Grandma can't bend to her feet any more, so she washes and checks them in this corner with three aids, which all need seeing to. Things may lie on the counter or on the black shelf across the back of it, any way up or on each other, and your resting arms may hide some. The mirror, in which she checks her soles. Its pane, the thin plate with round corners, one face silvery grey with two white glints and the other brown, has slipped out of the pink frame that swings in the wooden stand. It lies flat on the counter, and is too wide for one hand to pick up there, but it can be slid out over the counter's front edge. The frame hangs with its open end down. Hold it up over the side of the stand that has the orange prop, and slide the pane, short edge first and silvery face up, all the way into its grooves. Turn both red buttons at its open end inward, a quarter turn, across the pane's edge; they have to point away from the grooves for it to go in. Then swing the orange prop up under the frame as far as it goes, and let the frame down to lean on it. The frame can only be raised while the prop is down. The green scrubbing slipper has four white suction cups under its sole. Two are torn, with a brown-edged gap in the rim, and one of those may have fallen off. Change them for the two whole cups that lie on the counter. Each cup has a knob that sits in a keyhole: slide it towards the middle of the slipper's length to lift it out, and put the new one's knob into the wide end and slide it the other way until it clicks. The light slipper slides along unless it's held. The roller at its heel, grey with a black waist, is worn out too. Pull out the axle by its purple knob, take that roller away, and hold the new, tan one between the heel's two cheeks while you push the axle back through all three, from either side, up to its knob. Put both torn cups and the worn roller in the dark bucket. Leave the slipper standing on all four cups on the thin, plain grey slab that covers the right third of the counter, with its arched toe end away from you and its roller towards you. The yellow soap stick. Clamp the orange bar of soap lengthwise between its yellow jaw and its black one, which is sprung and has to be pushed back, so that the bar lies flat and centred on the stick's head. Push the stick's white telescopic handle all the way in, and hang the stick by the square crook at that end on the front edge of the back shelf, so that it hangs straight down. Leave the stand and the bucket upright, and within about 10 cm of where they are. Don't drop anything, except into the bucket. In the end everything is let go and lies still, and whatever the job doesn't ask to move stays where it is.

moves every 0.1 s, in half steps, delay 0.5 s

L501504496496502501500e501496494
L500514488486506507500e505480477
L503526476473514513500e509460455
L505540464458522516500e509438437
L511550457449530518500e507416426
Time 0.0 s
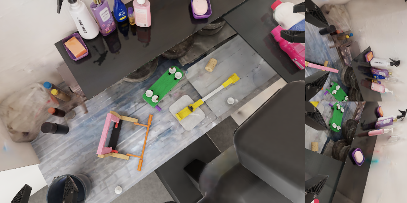C578 R606633353432560542551498586103e655641263 L429631228481556580598502522103e497643153

L522558455445538517500e505400426
L530564455442544514500e500390431
L536566456443550511500e490384441
L543564460448554505500e485386454
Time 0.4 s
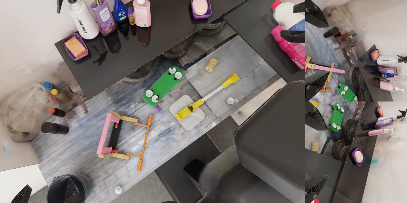C578 R606633353432560542551498586103e655641263 L429634225482565574598512514103e499638148

L547560461455550501500e482394468
L546552465464544497500e480410479
L539540469472536496500e482432490
L523524478482522496500e487458495
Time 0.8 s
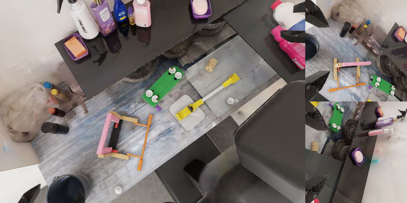C578 R606633353432560542551498586103e655641263 L433644218489586550595524479103e499620135

L510510490492508498500e492482498
L501504496
hold
hold
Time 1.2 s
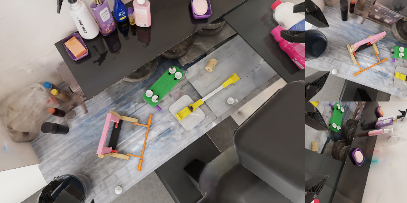C578 R606633353432560542551498586103e655641263 L442654212501597526580515442103e496602129

hold
R502500500500500498500e508494502
R504500499498498489500e528474504
R509498496496494479500e553446511
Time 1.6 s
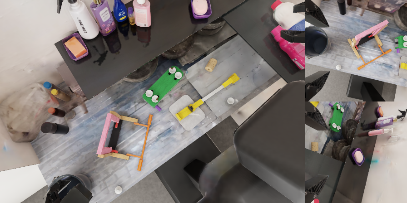C578 R606633353432560542551498586103e655641264 L444656210503598521577511437103e495597128

R508500493496488471500e572418519
R502506490494484462500e578392529
R489514483491478457500e576372547
R473524474487472454500e562360566
R463538464483468454500e542360584
R453550449481464455500e518368598
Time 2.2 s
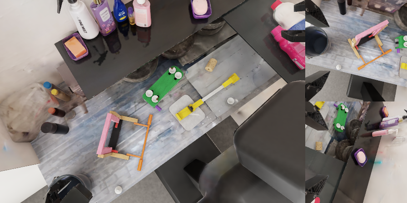C578 R606632353436566539548495587103e661633266 L444656210503598521577511437103e495597128

R448560436478462461500e494386605
R452564427477462465500e476410605
R459562422477464471500e465434599
R467554424478468477500e462456584
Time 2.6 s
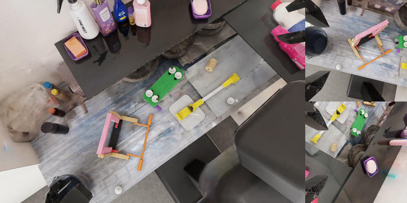C578 R601636348455586522528491596103e674607278 L444656210503598521577511437103e495597128

R479542436483476482500e466474566
R488526461490486490500e477488540
R495512485497494495500e490496518
R500504498
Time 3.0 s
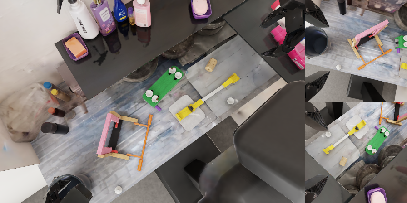C578 R592647336472596501504500600103e674589295 L444656210503598521577511437103e495597128

R500500500
hold
hold
hold
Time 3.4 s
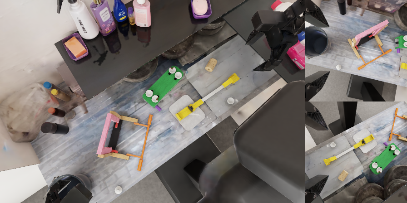C578 R588654325482598488491510599103e668584306 L444656210503598521577511437103e495597128

hold
Re500500500
Re500502500
R500502500e500502500
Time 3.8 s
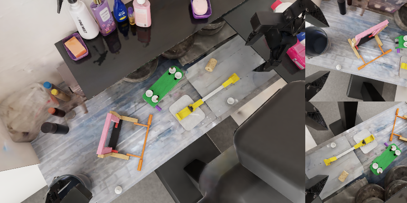C578 R588654325483598488490510599103e668584307 L444656210503598521577511437103e495597128

R498506500e500504500
R496508499e500506500
R496510499498500502500e500508498
R496510499e503510496
R496512499e502510498
R493512503499500504500e500512498
R491514502e500512498
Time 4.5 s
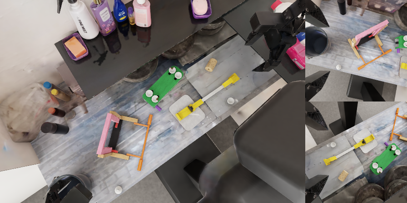C578 R587655325483598488490510599103e667584307 L444656210503598521577511437103e495597128

R492516498e500514502
R490516498498498502500e497514504
R490518500e498514502
R488520500499498504500e498516502
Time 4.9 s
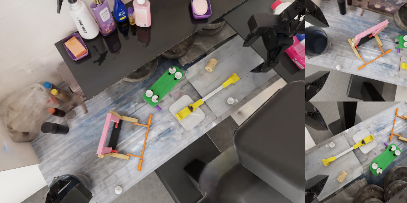C578 R586657325482598488490511599103e667586307 L444656210503598521577511437103e495597128

R486520499e498516502
R487522495497498504500e495518503
R484522497e495518505
R484524497497496504500e494518507
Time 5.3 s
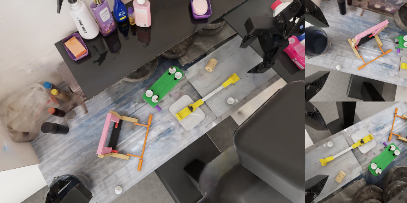C578 R585660325481597487490511599103e667589308 L444656210503598521577511437103e495597128

R482522496e492516507
R483524492500496502500e492518507
R483524494500494502500e492516509
R483526494500494502500e490516508
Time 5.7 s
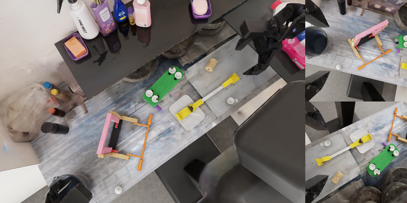C578 R582664325479597486488511599103e666592309 L444656210503598521577511437103e495597128

R483528492500494502500e490516510
R481526492500494502500e490516510
R483528492500494500500e487514512
R483528494502492500500e487514514
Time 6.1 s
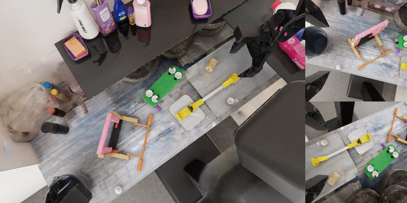C578 R579669324478596485485512598103e664595310 L444656210503598521577511437103e495597128

R483526492502490500500e487512512
R486528491500492500500e487510514
R485528493502492500500e485508513
R489528494502490498500e485508513
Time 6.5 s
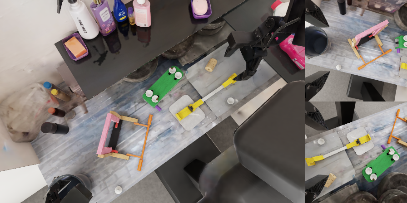C578 R576674323478596484481511597103e662598312 L444656210503598521577511437103e495597128

R491528492503490496500e485506515
R491528492503490496500e485504515
R493528496504490499500e487502514
R495528497504490499500e487502512
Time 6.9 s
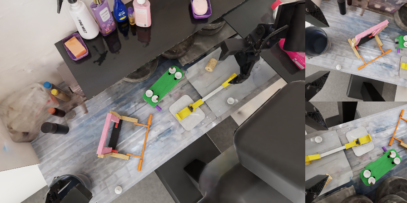C578 R573680322479597485475510596103e660600315 L444656210503598521577511437103e495597128

R503528495503490495500e487500512
R505528497503490495500e487500514
R504526499505490495500e487498512
R506526499505490495500e489496512
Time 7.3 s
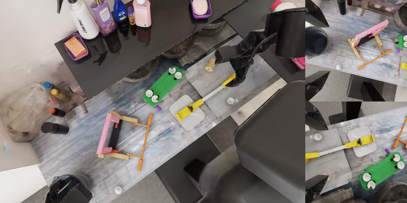C578 R572686321482597486469508595103e657601318 L444656210503598521577511437103e495597128

R508526500505490495500e489494512
R512526502505492495500e492492511
R516524503505492495500e492492509
R517522506505490495500e494490509
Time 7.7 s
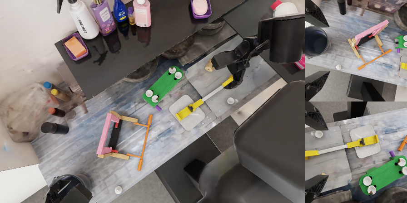C578 R573691320486598488463506593103e655601320 L444656210503598521577511437103e495597128

R521522506506492493500e494490509
R523522509506492493500e492490509
R523520509508492493500e494490507
R525520509506494493500e497490505
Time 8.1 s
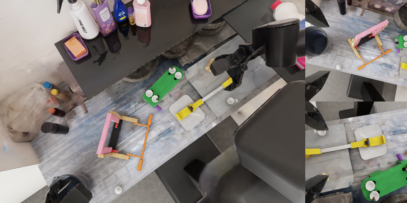C578 R575697320491599491457504590103e653600322 L444656210503598521577511437103e495597128

R527518508506494493500e497490505
R527518510506494493500e497488504
R527516508505494495500e499488504
R527514510505494495500e500488502
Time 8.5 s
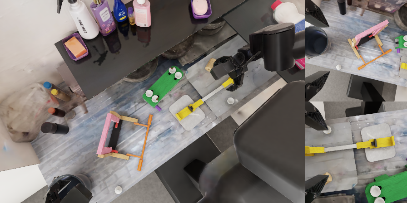C578 R579701322495600495452502588103e652598323 L444656210503598521577511437103e495597128

R529512510503494495500e500488502
R527512510503494495500e500490502
R529510510506496493500e500492502
R527510508503498495500e500492502
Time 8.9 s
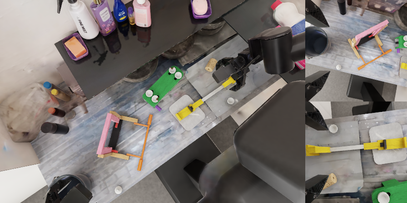C578 R585705324500600499449501586103e651596324 L444656210503598521577511437103e495597128

R525510507503496495500e500492500
R523508509503496495500e502492500
R523508505e502492500
R522506504503498496500e502492500
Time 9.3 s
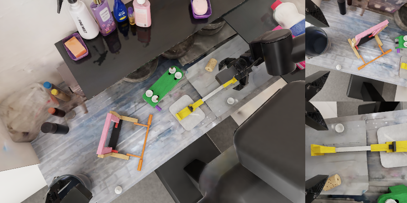C578 R590707326504600502446500584103e651594324 L444656210503598521577511437103e495597128

R517504506e502494500
R516504503503498496500e500496500
R512504502e500496500
R510504500e500496500
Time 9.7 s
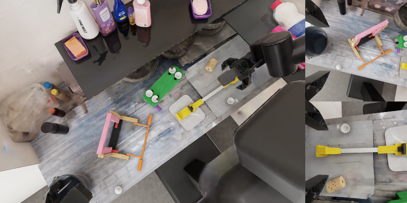C578 R595709327507600504444500583103e651593324 L444656210503598521577511437103e495597128

R508504500e500498500
R506502501e500498500
Re500500500
hold
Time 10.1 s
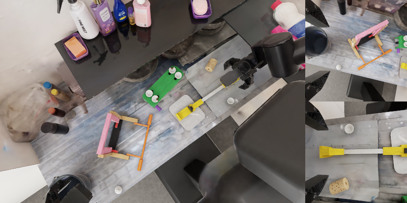C578 R598710328509599507443500582103e652591324 L444656210503598521577511437103e495597128

hold
hold
hold
R504512501e490502508
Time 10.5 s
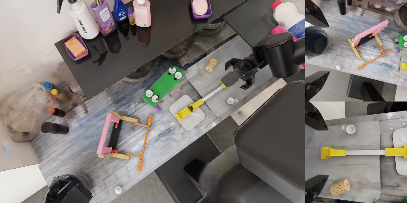C578 R600710328510599507443500582103e652591324 L444656210503598521577511437103e495597128

R511542506500498498500e476508519
R516572512e459520530
R517592506e451534531
R515588499e454538525
R508564493e466532515
R504530493e484516507
